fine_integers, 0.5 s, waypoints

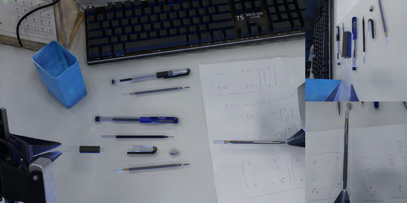R 321 -187 50, 3 76 -65, 100 -5 -1, 1. L 289 188 97, 56 -68 -47, -63 2 -77, 10. Camera -5 0 715, 52 5 -85, 1 -100 -6
32051,-18670,5049,-17547,-16609,-8040,90,28876,18779,9652,-14573,21717,-15594,983

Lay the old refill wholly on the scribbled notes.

32743,-21297,2135,-17626,-16547,-8078,0,28892,18743,9693,-14528,21739,-15593,0
